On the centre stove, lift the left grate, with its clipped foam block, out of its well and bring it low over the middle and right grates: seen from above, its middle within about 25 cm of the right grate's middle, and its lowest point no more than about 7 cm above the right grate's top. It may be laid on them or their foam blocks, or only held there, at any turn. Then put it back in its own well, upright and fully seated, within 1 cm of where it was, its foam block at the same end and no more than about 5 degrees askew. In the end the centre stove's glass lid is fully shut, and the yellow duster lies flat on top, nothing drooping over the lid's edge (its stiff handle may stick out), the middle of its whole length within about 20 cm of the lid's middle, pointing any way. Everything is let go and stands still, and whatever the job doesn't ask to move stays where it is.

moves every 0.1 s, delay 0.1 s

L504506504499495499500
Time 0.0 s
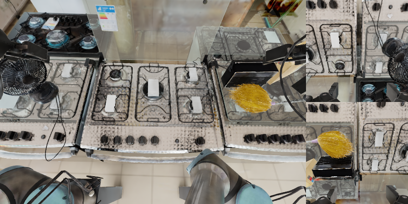C561 R593582331503587550400502502087 L412586334500588547400498502087

L507513509497491497500
L516527519494480494491
L523541528492470491491
L530553537489461489483
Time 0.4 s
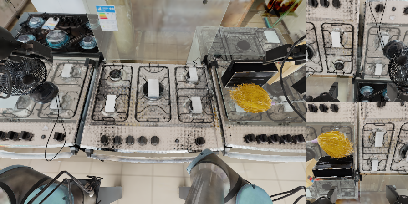C561 R593582331503587550400502502087 L414590337498590544400502492087

L536562543488454487483
L539568547487449486480
L541571549486447485485
L542574550486446485481
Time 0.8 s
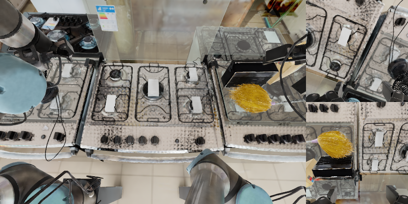C561 R593582331503587550400502502087 L422606347493594532412509454070

L544575551486445485485
L543582551486445485482
L543587551486445486486
L539594548487447487483
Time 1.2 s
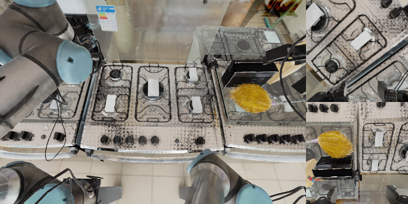C561 R593582331503587550400502502087 L433624359494598517443511419055

L536598546487450489488
L530595539489457491489
L525589533491463494492
L518573525493473496494
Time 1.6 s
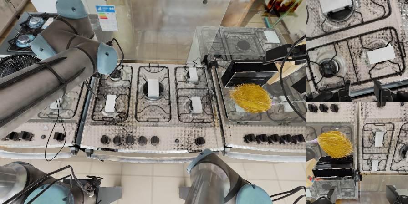C561 R593582331503587550400502502087 L441648370498600505480504402043

L513558519495480497500
L508541513497487498500
L505528509498491499500
L503516506499495499500
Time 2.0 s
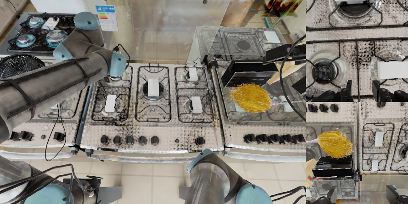C561 R593582331503587550400502502087 L444661374499600501496501400040

L502509504499497500500
L501504502
L501502502
hold
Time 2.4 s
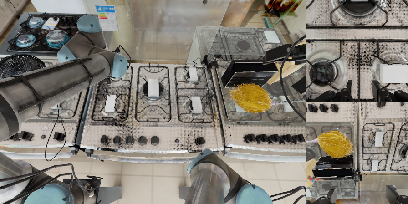C561 R593582331503587550400502502087 L445663374499600500499500400040

hold
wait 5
L500511500
L500523500
L501542500500500500494
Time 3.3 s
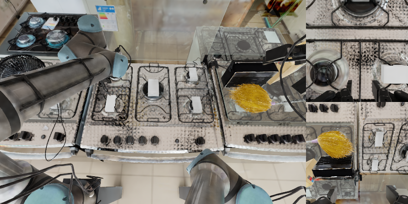C561 R593582331503587550400502502087 L445664375500600500499500400040

L500559499500500500494
L500560498500500500492
L500556498
L499543498500500500495
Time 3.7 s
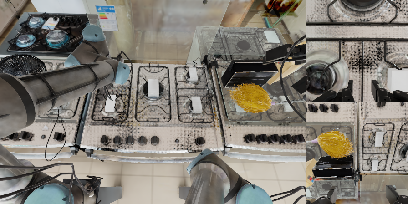C561 R593582331503587550400502502087 L445677376500600500499500400034

L499532498
L499520498500500500466
L499511498500500500468
L499506498500500500468
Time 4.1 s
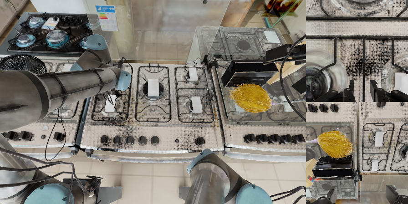C561 R593582331503587550400502502087 L445684376500600500499500400032

L499503498499500500468
L499502498499500500476
L499502498499500500491
L499502498499500500493
